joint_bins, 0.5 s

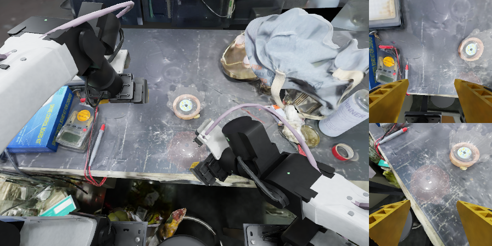R joints 40 61 27 -15 -7 -7, 205 -31 74, 41 51 -76, 77 -64 -1, 84. L joints -9 88 76 -63 -2 -10, 324 189 158, 27 1 -96, 3 -100 0, 84. Camera 35 15 571, 46 3 -89, 2 -100 -2

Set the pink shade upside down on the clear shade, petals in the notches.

128 133 123 139 128 128 230 128 128 128 128 128 128 230
